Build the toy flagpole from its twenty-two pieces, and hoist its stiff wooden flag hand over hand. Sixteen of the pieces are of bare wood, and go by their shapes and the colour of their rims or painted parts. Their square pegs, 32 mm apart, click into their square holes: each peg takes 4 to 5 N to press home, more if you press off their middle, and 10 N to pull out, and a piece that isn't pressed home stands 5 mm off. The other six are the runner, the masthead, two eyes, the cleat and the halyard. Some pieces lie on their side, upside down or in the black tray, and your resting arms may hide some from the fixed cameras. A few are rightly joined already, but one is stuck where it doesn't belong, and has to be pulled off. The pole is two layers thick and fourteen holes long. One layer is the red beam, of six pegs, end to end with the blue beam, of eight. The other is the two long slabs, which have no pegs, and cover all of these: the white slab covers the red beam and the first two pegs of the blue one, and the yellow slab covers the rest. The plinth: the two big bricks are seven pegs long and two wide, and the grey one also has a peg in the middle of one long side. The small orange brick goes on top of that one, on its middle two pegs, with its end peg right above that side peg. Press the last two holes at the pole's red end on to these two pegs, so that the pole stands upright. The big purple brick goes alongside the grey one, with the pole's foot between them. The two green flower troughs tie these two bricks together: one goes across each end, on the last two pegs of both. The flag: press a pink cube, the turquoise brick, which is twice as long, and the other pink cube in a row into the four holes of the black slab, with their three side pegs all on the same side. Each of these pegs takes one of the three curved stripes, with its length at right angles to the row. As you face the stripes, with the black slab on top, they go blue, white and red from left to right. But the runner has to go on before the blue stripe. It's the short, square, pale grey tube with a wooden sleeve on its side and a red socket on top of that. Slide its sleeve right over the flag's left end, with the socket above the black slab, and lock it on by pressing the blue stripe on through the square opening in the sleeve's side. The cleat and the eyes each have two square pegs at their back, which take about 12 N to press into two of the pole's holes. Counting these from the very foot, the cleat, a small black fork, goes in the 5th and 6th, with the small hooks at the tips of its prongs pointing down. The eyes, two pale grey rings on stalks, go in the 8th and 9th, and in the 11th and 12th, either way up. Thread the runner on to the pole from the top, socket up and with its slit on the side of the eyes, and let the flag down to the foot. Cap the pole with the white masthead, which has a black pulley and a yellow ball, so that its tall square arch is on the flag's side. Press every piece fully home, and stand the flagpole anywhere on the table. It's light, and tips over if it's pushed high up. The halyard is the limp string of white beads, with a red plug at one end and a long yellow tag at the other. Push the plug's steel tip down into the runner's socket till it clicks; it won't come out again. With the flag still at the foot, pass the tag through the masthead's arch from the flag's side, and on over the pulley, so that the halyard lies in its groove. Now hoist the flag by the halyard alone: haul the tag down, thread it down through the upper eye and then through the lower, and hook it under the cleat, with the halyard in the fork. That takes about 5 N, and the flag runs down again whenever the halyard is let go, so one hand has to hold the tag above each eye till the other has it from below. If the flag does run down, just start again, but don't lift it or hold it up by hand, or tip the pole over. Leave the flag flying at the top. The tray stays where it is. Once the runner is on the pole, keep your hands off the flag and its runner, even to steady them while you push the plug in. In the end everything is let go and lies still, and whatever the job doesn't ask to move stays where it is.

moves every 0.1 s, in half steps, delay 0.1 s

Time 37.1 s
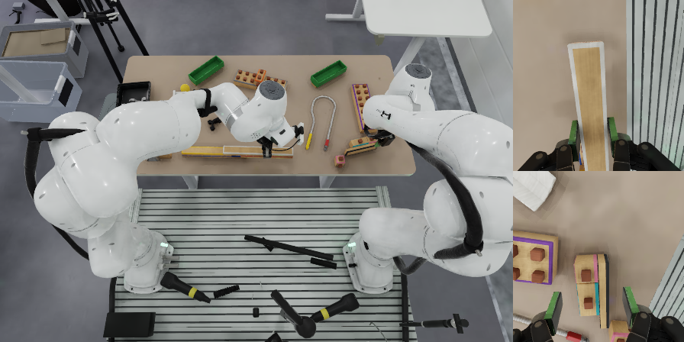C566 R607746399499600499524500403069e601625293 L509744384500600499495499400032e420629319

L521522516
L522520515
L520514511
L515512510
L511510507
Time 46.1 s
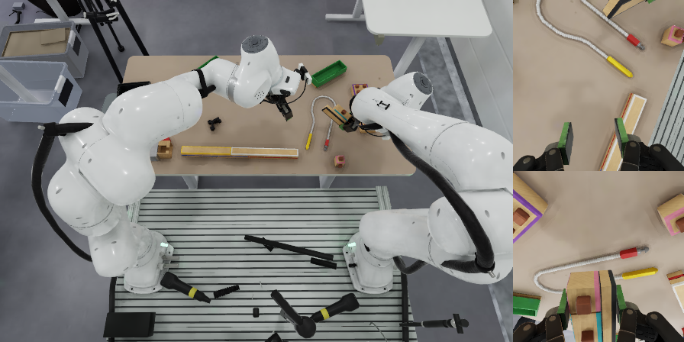C566 R580737411468591526442503419048e602626288 L525722412533594506540492409050e424632324

R474488511504518514490 L519474537498484485500
R475490508501518513490 L518476536495486487500
R473484513498526520490 L529468541492478482500
R475486512502516515490 L520474539496484486500
R474488511502516515490 L517478534496484486500
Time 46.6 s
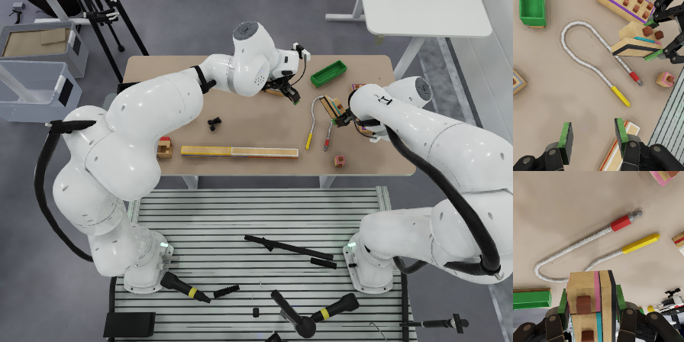C566 R573734414460585534427493432048e603626288 L530714423546589510554481418050e426633327

R471488514499524522490 L528468539492478479500
R475490512499516514490 L519474537494486485500
R476490514497516515490 L518478538492486486500
R471486517497524523490 L527466542490480478500
R475488512500514516490 L519474537494486482500
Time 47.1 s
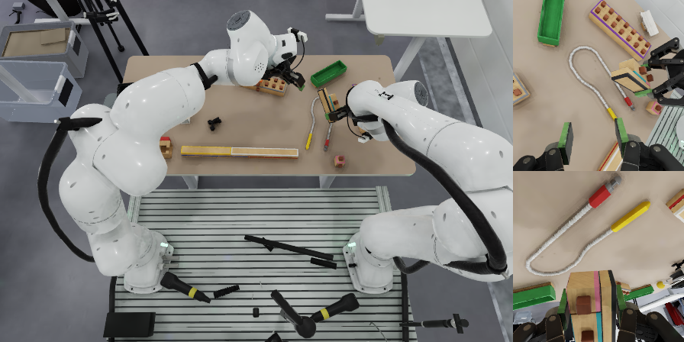C566 R567731418453579540418479447048e604625290 L535706432556582513563467430050e428635329

R477492511497514515490 L518478536491486484500
R472486516495522524490 L529466541488480479500
R474486515498514517490 L520472539493488483500
R478494510498512513490 L479498508496496498500
R483492510496516516490 L445506486496496505500
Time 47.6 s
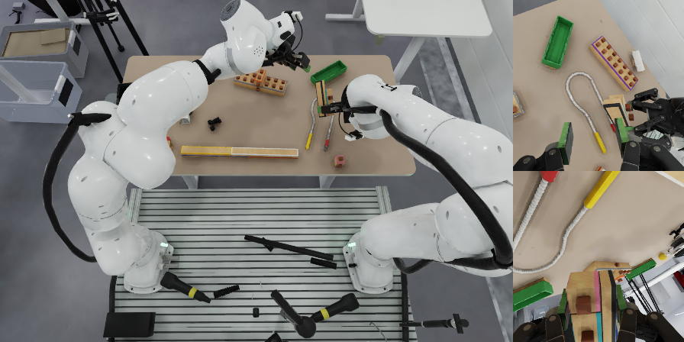C566 R560728421447572545416464460048e605625292 L538699440565574515566453441050e429637333

R473486513498516520490 L425500483497494506500
R473488513497514518490 L427500482498494508500
R476488514495516519490 L433508484496494509500
R477488516495516519490 L434508485497494506500
R473488513496514521490 L431504485497494506500
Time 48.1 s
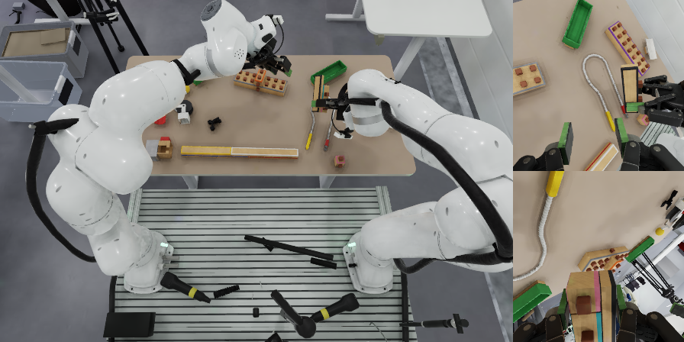C566 R554725424442564550419447474048e604625295 L520699436560579515572456446050e419631327

R474490515496514521490 L430504483497494506500
R476488514496514521490 L433504484498494508500
R478488513495512519490 L437504483497494506500
R480490509496510516490 L446504487497494506500
R484492509496508514490 L457502490499496505500
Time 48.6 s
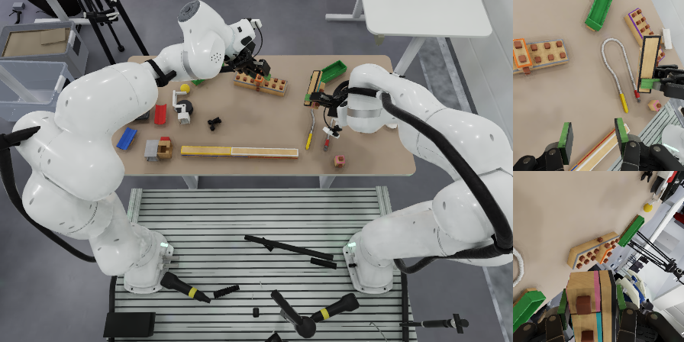C566 R547722427438556555428432487048e604624298 L503700432554583516577459452050e408627322

R486494508497506511490 L466502494
R490494506498504508490 L473502493499498503500
R493498504499504505490 L479504496
R490496503498504508490 L493502500
R487494505497506511490
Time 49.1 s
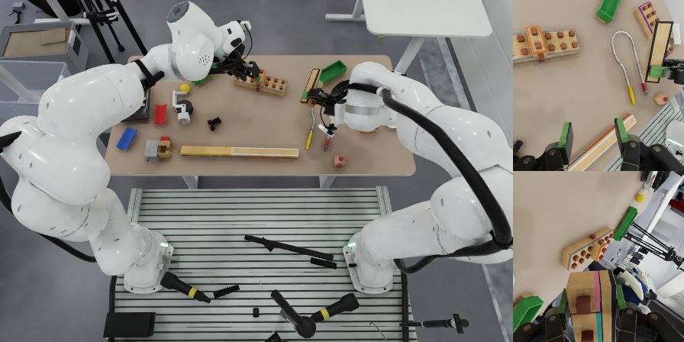C566 R545721428436552557434426492048e603624299 L495700431551584516579461454050e403626319

R486494508495506512490
R488494507497506511490
R488494507497504511490
R488494507497504511490
R493498504499502505490
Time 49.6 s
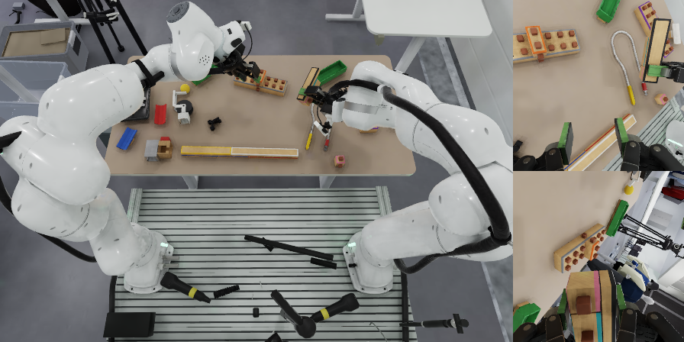C566 R541719429433547558442419498048e603624301 L496700431551584516579461454050e403626319

hold
hold
hold
hold
L529498506501502497500
L558496512503504494500
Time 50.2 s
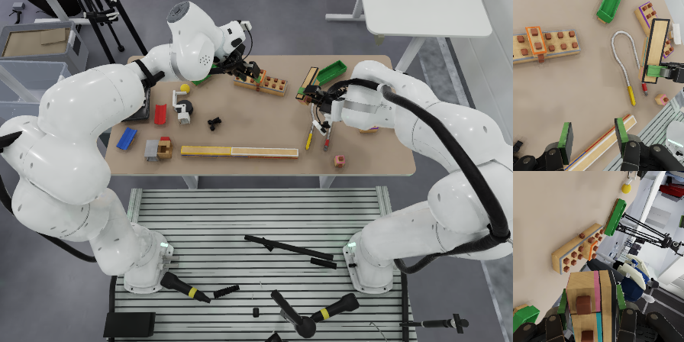C566 R541719430433546558443418499048e603624302 L496700431551584516579460454050e404626320

L576498516504506491500
L574498515504506491500
L566492515503506494500
L569492515503504494500
L571496514503504494500
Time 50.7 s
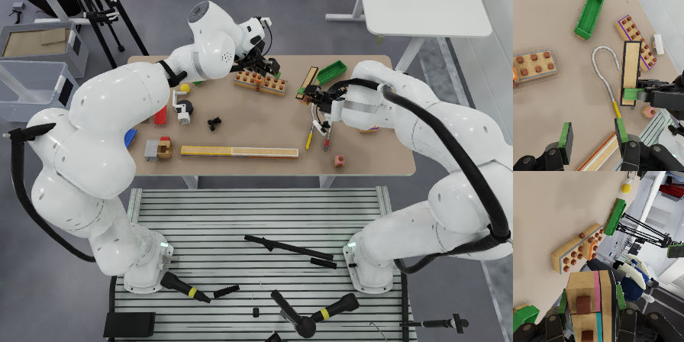C566 R541719430433546559443418499048e603624302 L515699434558580516574457449050e415629325

L569496515504506491500
L569492515504506491500
L569498515503506494500
L569506515504504495500
L568506514503504494500
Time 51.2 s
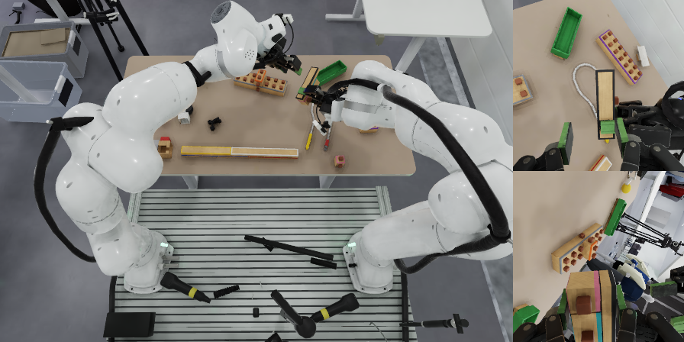C566 R541719430433546559443418499048e603624301 L533699438564576516569454444050e426634330

L538502510501502495500
L523512508
L519522505
L530528504
L520516507
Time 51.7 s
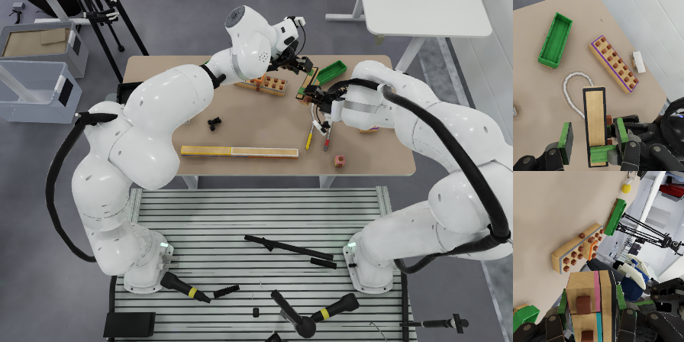C566 R541719430433546559443418499048e603624301 L544705440566574516567453443050e433639334

L512506505
L510506501
L514514501
L511508503
L506502503
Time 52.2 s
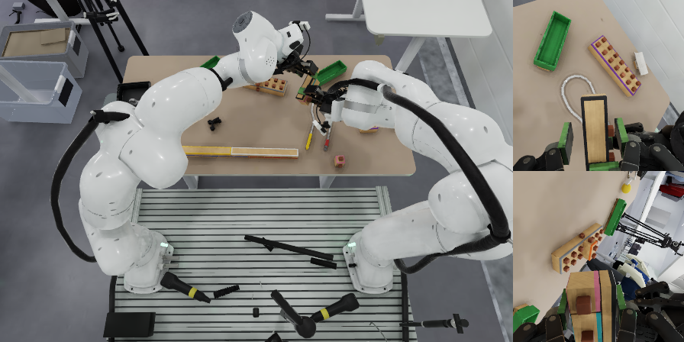C566 R541719430433546559443418499048e603624301 L546708441566574516567453443050e436642336

L505504501
L509510499
L513510502
L508504502
L503500501502500499460
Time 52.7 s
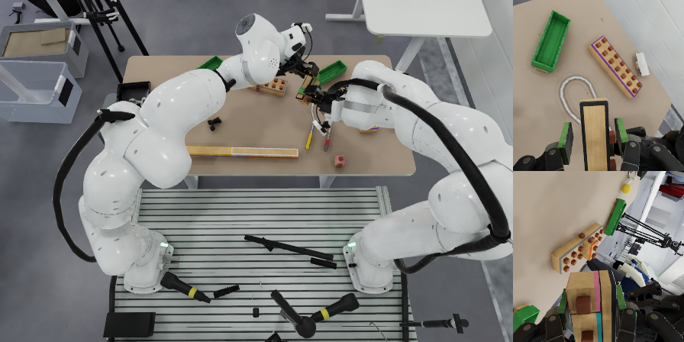C566 R541719430433546559443418499048e603624301 L548710441566574516567453443050e438643337

L500496500502500499460
L501496497500502500460
L498496497500502500461
L496500500501500502469
L497500499501500502469
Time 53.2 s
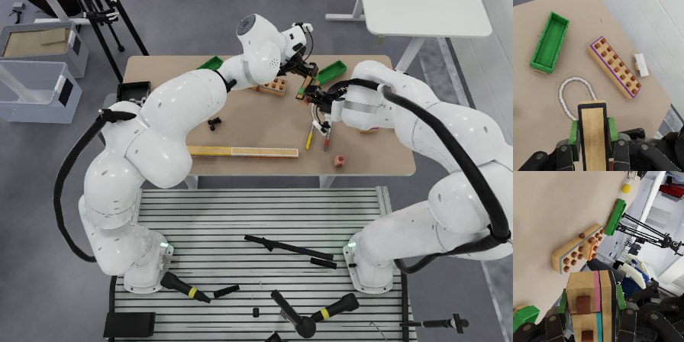C566 R541719430433546559443418499048e603624301 L549709441566573516567453442032e438644337

L497500499501500502469
hold
hold
hold
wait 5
R501500502500502500514
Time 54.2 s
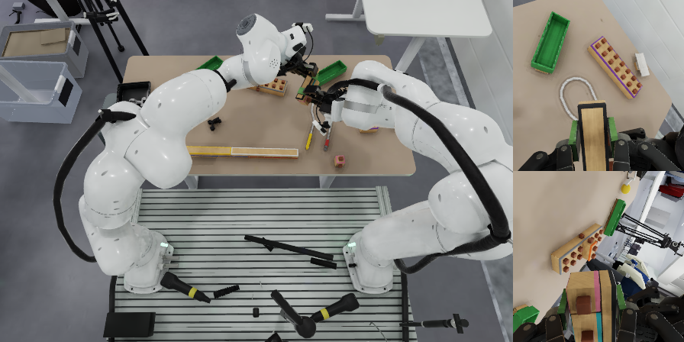C566 R541719430433546558443418498048e603624301 L549709441566574516567453442032e438644337

R501500502500502500514
R501500502500502500514
R497500499500500500508 L503496501
R498502497 L505492501
R498502497 L503496501
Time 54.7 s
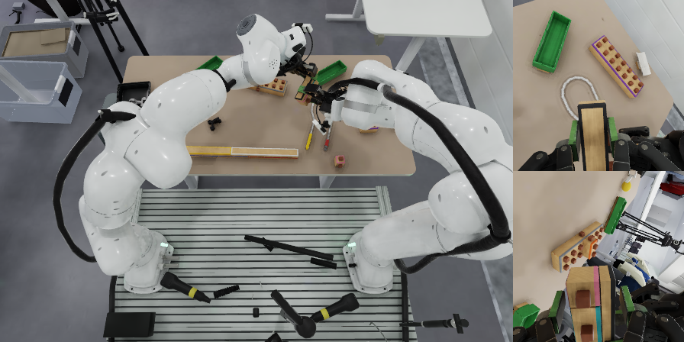C566 R541719430434546559443418499062e603624301 L548710441565574516567454442032e438644337

R498502497
R496502498
R496502498
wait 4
R519488482
R540472465
R548466458
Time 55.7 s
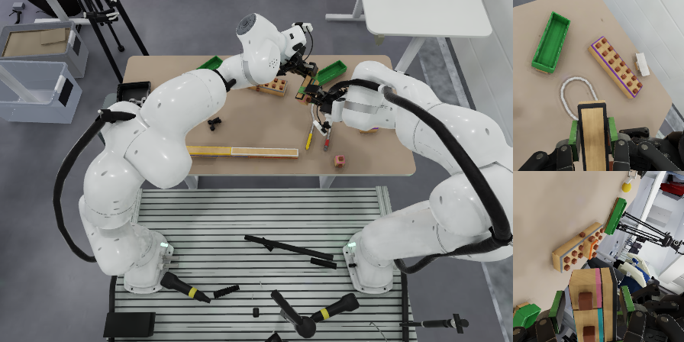C566 R543718428434546559442418499062e603624299 L548709442565574516567453442032e438644337

R542478476503492489500
R541496495507484475500
R540504516508484470512
R531506521511482471512
R524512525511480471509
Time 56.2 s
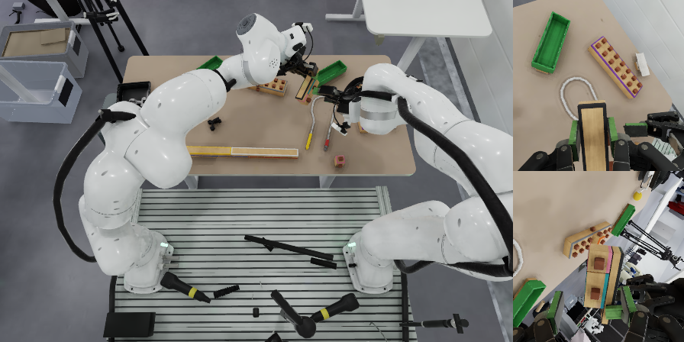C566 R554714425436553556430430487069e608626290 L549709442565574516567453442032e438644337

R527514531510480469500
R528510528511480471500
R526510524509478472500
R526512524509478472500
R528512528508478470500
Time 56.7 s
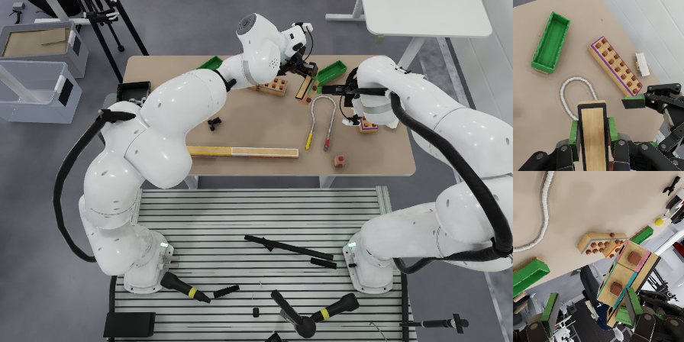C566 R560717432442564550418454466074e605625296 L549709442565574516567453442032e438644337

R525510527507476473500
R527510526507474473500
R529510527507474473500
R529512527506476474500
R524510525504476475500 L507514473505510509490
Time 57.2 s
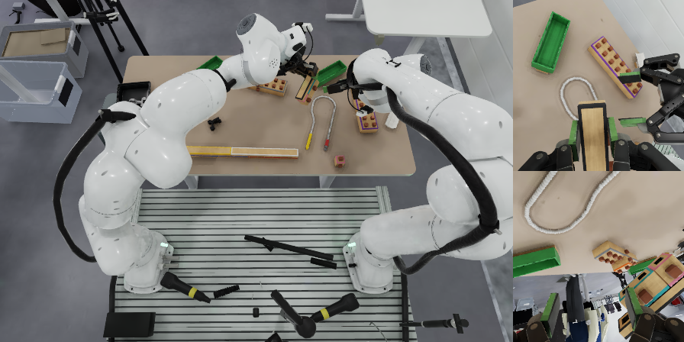C566 R567719439450575544420479444074e603624303 L549709442565574516567453442032e438644336

R526510524504474475500 L515526447512520516490
R518506515503484485500 L512522454508512514490
R518508515501484486500 L506518459507512512490
R522508517502476480500 L503526454510520517490
R518506519501484486500 L509520456508514514490
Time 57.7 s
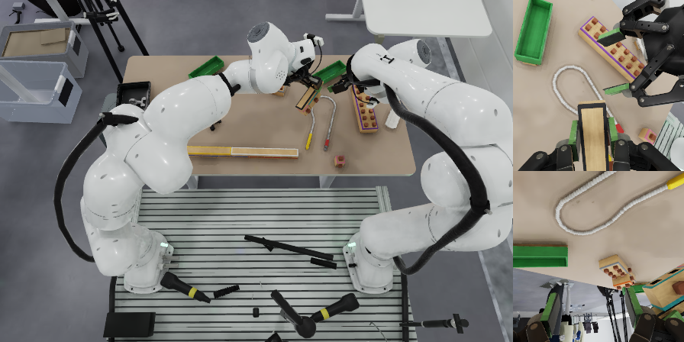C566 R572721443456582538431496428074e602625309 L552715431559580513562465430032e439643333

R518508519501484486500 L512518456508514514490
R521510516502476480500 L504524451510520517490
R519506517501482486500 L505518458505514513490
R521506520501482486500 L510518457507514512490
R523508519501474481500 L506526455508520518490
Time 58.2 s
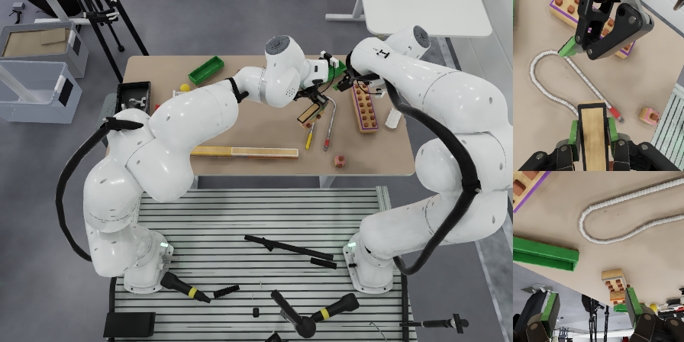C566 R576723448462587532445507417074e602625316 L556721419550586510553478418032e441643330

R519506517499482487500 L510520457505514513490
R520508518499482487500 L513518458507516512490
R523510516501474481500 L505526458507522517490
R517506518499482487500 L508520458504516514490
R521506520498482489500 L514518460504516511490
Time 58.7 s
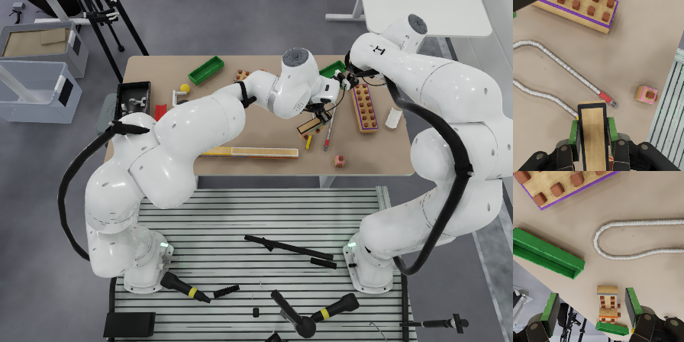C566 R581725452469592526464514408074e601627322 L559727406540591506540489409032e444644327

R524508518500474484500 L509524456506522515490
R519506517499482487500 L511520459503516512490
R517506518497482488500 L515520459504516511490
R523508516497474483500 L508526458505522516490
R522506517497482488500 L510518457503516512490
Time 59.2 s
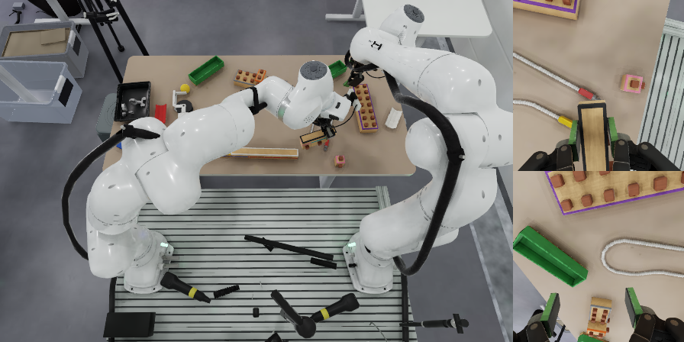C566 R585727456476595520486517403074e601629329 L562733395530595503524496403032e447646325

R520508518497480488500 L515518459502518511490
R523508516496472486500 L508524458502524515490
R520504518496482489500 L510520462503516512490
R521506520497482490500 L512534472502510508490e512514505
R521508516497476488500 L501548481501510506490e510514510
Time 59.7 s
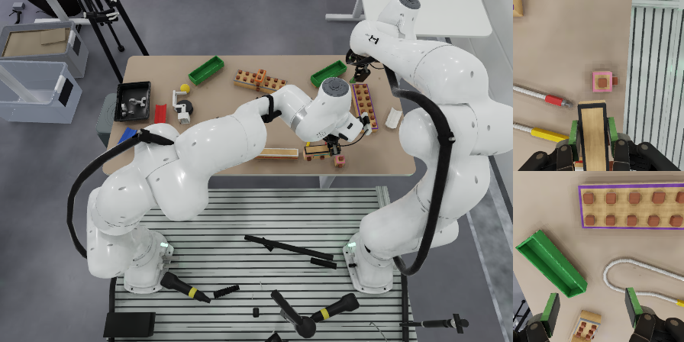C566 R590728461482597514507515401074e601631336 L566739383520598500507498400032e452649323

R518506515496480489500 L503550485500510504490
R524508521495476487500 L507522492
R527508523494468485500
R528508525492470486500 L497492502
R526506522493476488500 L494500501
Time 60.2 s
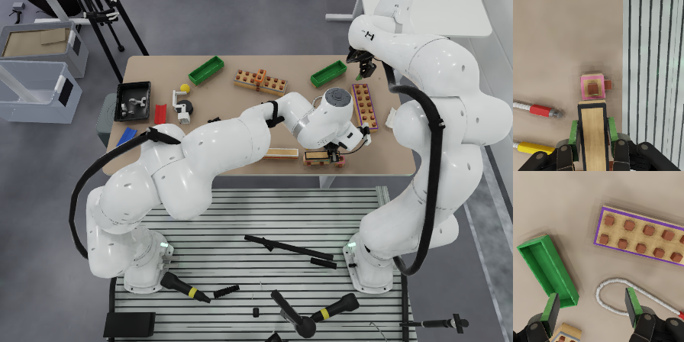C566 R595731465491599507533510406074e600635343 L567746380518598499502498400032e453652324

R521504516495480491500 L497500499
R512502509497488495500
R511502507497492495500
R511504507497488495500
R513504511494486494500
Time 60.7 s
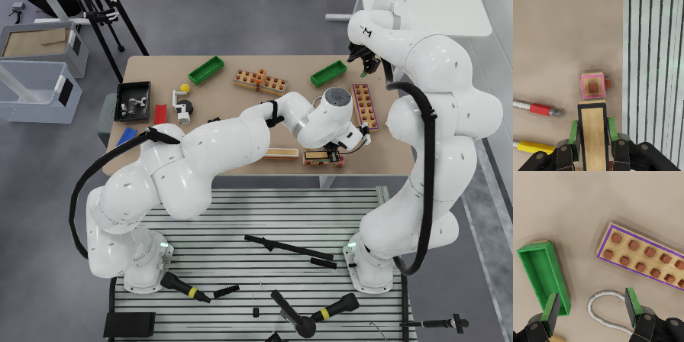C566 R598732468496600502547504412074e600639349 L567746380518598499502498400032e453651324

R516504512494488494500
R514502513496488493500
R508502507498492497500
R505502501
R504500500
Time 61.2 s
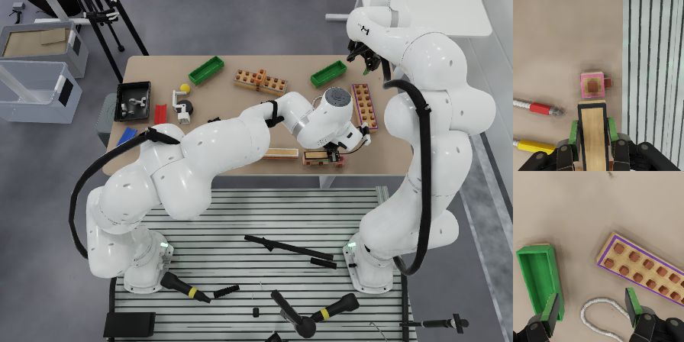C566 R600732471499600499556500417074e600641353 L567746380518598499502499400032e453651324

hold
hold
hold
R504500500
hold
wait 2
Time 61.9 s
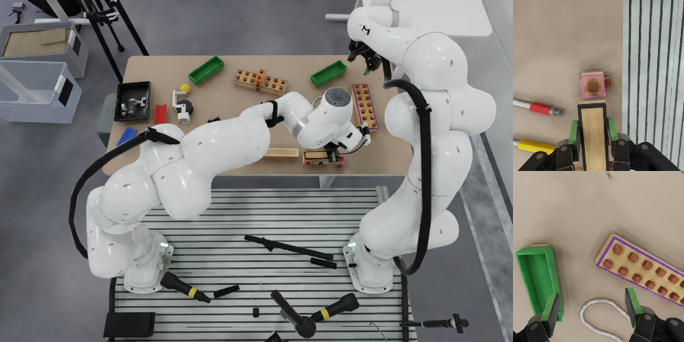C566 R601732470499600499556499417074e600641353 L567746380518598499502499400032e453652324

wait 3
L509502499
L518504499501498502490
L519504501
L516504500
L513500502
L514502501
L512504500
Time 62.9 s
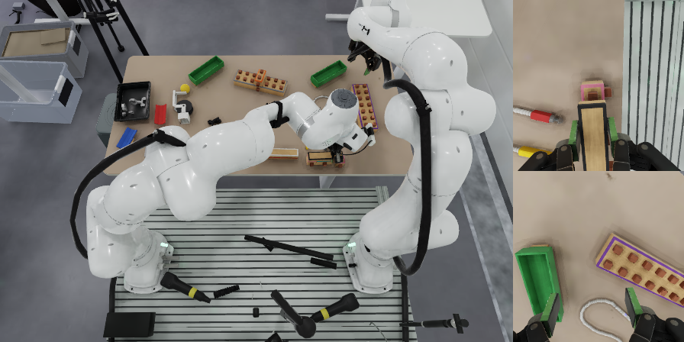C566 R601732470500600499556499417074e600642353 L570746380517598500503500400032e456654324

L512508500498498501490
L512508500
L512508500
L507504500
L503500498
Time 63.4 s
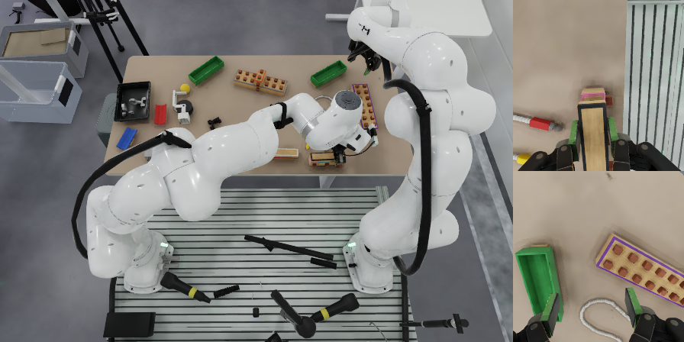C566 R601732470500600499556499417074e600642353 L573748380517599500504500400032e458657325

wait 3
L502502499
L504504500
L505504501
L507504500
L504508500
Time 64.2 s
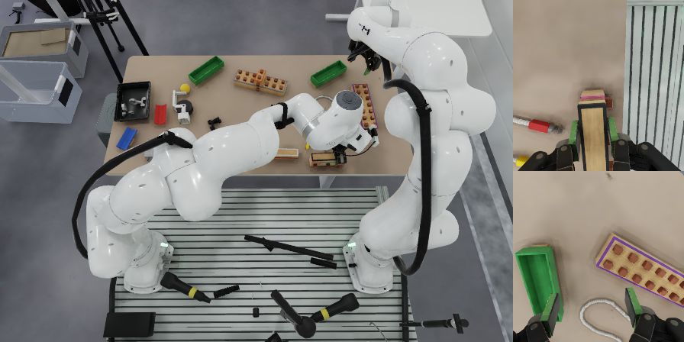C566 R601732470500600499556499417074e600642353 L573748380517599500504499400032e458658325

L502514499
L500512500
L503510501
L502514499
L502514499
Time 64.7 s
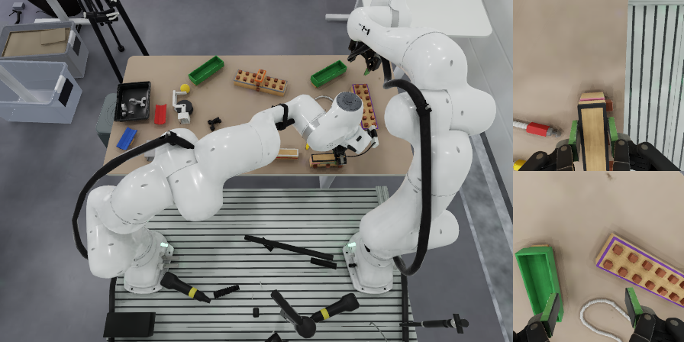C566 R601732470500600499556499417074e600642353 L574750380517599500504499400032e459659325

L502516499
L500516500
L502516499
L502522499
L500500500
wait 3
L500502500500500500515
L500502500500500500515
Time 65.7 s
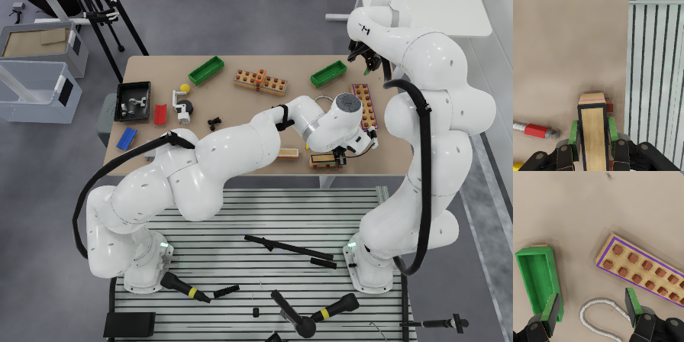C566 R601732470500600499556499417074e600642353 L574751380517599500504499400031e459659325

L500500500500500500515
L500500500500500500509
hold
hold
hold
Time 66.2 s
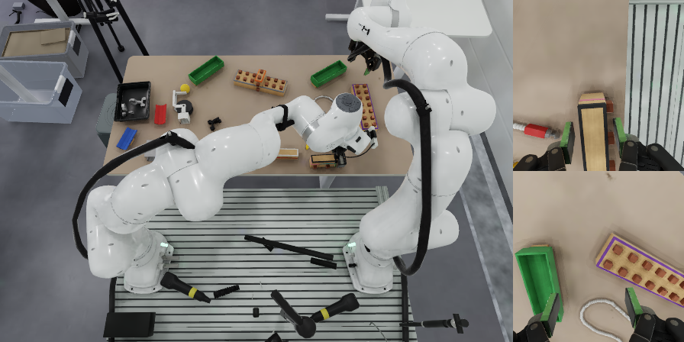C566 R601732470500600499556499417074e600642353 L574751380517599500504499400046e459658325

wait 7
L494472501
L488442500
L484432500
R487510517 L459464510497490502516
R476522535 L440500521495482503516
R469530546 L427504526494480501514
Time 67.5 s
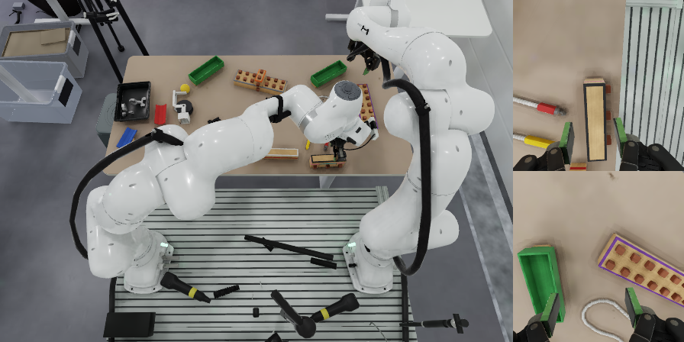C566 R599734472500600499556500417074e600643355 L568741381516599499509497400052e454653325

R484518528 L457494513496488500506
R485508522 L459498510497488502500
R479512528 L449508516495484503500
R469526541500502500500 L429506525494480501500
R479522531 L452496516496488500500
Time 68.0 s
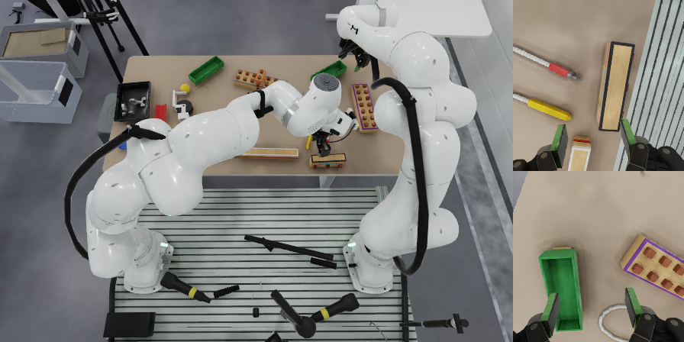C566 R593739481500600499555499417074e598651363 L553741387515599496524493403062e448646325

R481512527 L456500512497488502500
R480510530 L449506516495482503500
R470524540 L429504525494480501500
R478522529 L453498515497488499500
R493502511 L458502511497488502500
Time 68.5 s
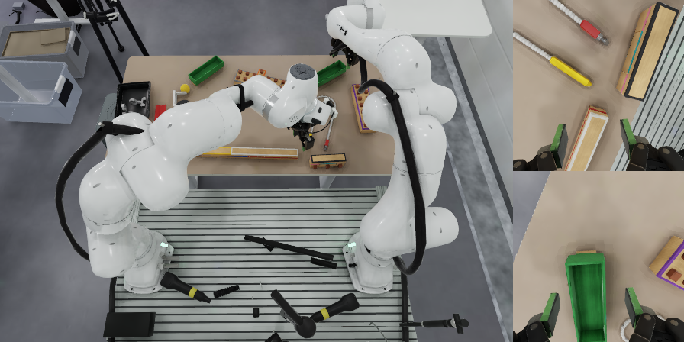C566 R588745490500600499555499417074e596661371 L539741392514599494538489408062e440640325

R501490497 L449508516495482503500
R501496497 L428504528495480503500
R496502498 L452498516497488502500
L459500510497488502500
L449506516496482505500
